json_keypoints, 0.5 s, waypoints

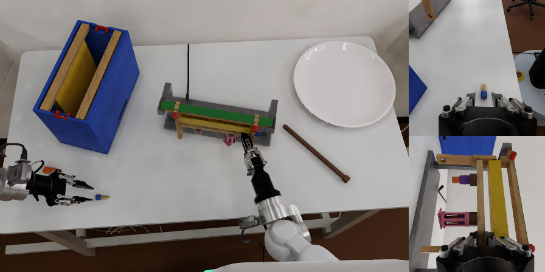R 533 -84 137, 95 29 7, -8 2 100, 14. L 401 333 42, 4 -65 -76, -100 -5 0, 32. Camera 108 26 1081, 40 -1 -91, -2 -100 0
{"right": {"points": [418.8, -119.1, 128.3, 534.7, -84.7, 119.9, 532.0, -84.2, 153.8]}, "left": {"points": [397.1, 410.0, 133.1, 375.3, 331.2, 41.5, 427.3, 333.8, 41.6]}}

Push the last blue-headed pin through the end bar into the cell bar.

{"right": {"points": [418.8, -119.1, 128.3, 534.1, -84.6, 126.9, 532.5, -84.3, 146.8]}, "left": {"points": [397.2, 396.9, 104.5, 375.4, 318.5, 12.5, 427.8, 321.4, 12.6]}}
